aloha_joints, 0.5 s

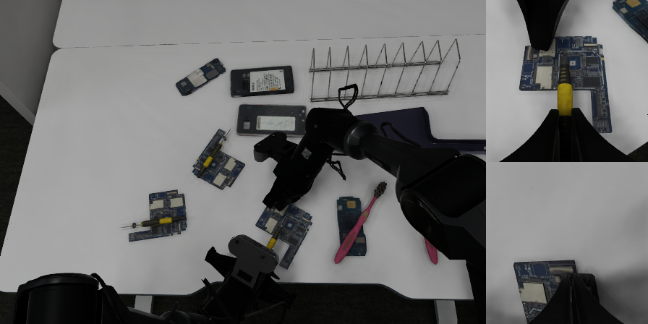R joints 33 132 -87 32 58 -34, 293 9 17, -29 38 -88, 67 -58 -47, 2. L joints -82 102 -26 -73 -41 27, 178 35 57, 67 -32 -67, -47 -88 -5, 9. Camera -4 4 858, 41 9 -91, 4 -100 -8
[-1.428, 1.781, -0.451, -1.271, -0.709, 0.474, 0.09, 0.577, 2.298, -1.526, 0.562, 1.007, -0.592, 0.02]

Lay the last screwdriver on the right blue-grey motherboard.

[-1.249, 2.024, -0.638, -1.003, -0.701, 0.380, 0.03, 0.582, 2.316, -1.513, 0.547, 0.986, -0.587, 0.02]
